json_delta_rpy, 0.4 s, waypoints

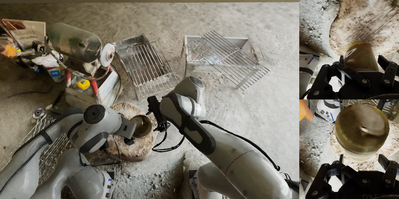R 247 8 314, -13 51 -85, 92 38 8, 88. L 202 113 319, 18 -24 -96, 92 38 8, 88. Camera -103 29 1158, 50 -2 -87, -2 -100 1

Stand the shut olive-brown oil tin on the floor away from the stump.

{"right": {"position": {"x": -1.6, "y": 3.2, "z": -0.1}}, "left": {"position": {"x": 3.8, "y": -2.4, "z": 0.3}, "rotation": {"roll": 0.2, "pitch": -0.2, "yaw": 0.0}}}
